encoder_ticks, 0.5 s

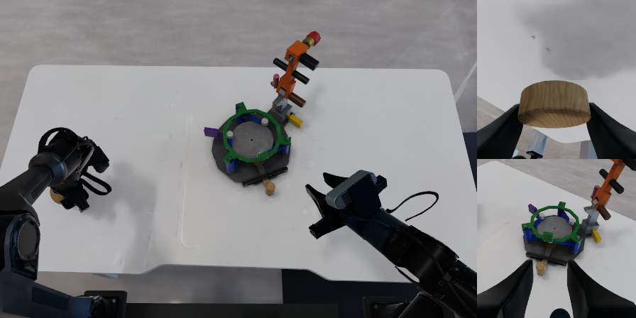R joints 43 50 -31 -21 19 23, 223 -132 229, 68 50 -53, 60 -80 0, 31. L joints 2 97 -48 34 54 27, 254 417 67, -8 47 -88, -74 -62 -26, 59. Camera 2 1 852, 40 2 -92, 2 -100 -1
2541,2622,1695,1805,2266,2311,31,2071,3151,1497,2440,2667,2350,59

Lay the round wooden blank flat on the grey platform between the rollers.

2541,2622,1695,1805,2266,2311,31,1988,3173,1323,2231,2683,1968,19
